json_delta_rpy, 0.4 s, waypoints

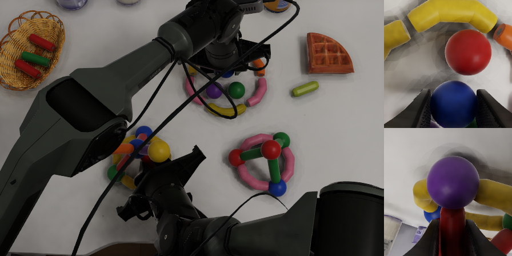R 220 83 49, 68 31 -67, -59 77 -25, 17. L 414 -47 34, 13 -12 -98, 1 -99 12, 33. Camera -2 4 805, 36 1 -93, 2 -100 -1

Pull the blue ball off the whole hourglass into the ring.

{"right": {"position": {"x": 1.5, "y": -1.6, "z": -1.3}, "rotation": {"roll": 0.0, "pitch": 0.0, "yaw": -0.5}, "grip": 0.04}, "left": {"position": {"x": -1.3, "y": -1.9, "z": -6.7}, "rotation": {"roll": 0.5, "pitch": -0.2, "yaw": -0.1}, "grip": 0.21}}
